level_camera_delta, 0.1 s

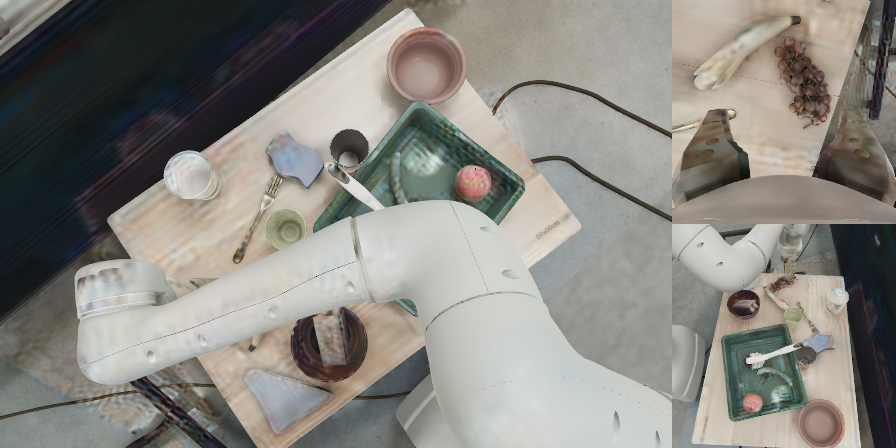R -238 739 -83, 2 99 -11, -67 -7 -74, 93. Camera 888, -1 100 9, 100 1 0

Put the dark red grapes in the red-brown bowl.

R489505494502492501499
